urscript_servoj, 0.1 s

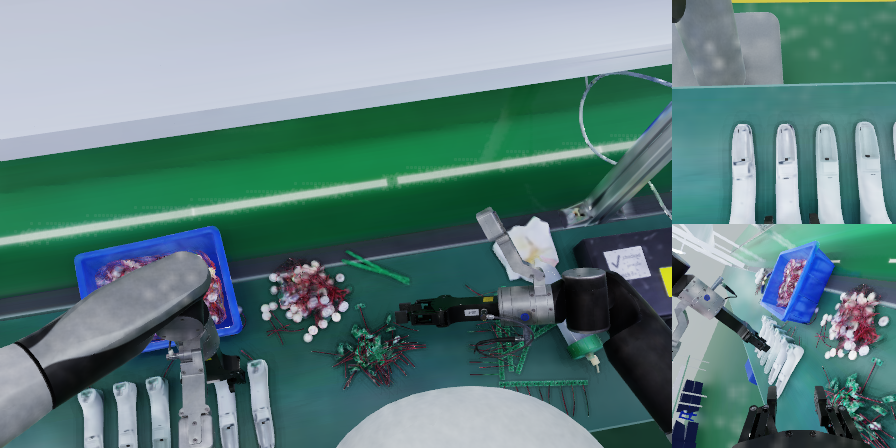R joints -4 48 -12 -106 78 51 33, 332 -84 143, 16 95 -28, 45 -32 -83, 36. L joints -103 48 127 -107 3 -37 -66, 279 223 79, -29 1 -96, -1 100 1, 34. Camera 117 62 1073, 37 -6 -93, -16 -99 0
servoj([-0.0776, 0.8395, -0.2101, -1.8530, 1.3557, 0.8896, 0.5782]) # right
rq_move(121) # right
servoj([-1.8016, 0.8453, 2.2169, -1.8604, 0.0437, -0.6460, -1.1606]) # left
rq_move(128) # left

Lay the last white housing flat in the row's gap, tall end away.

rq_move(119) # right
servoj([-1.8873, 0.8549, 2.2042, -1.8709, -0.0456, -0.6737, -1.2272]) # left
rq_move(130) # left
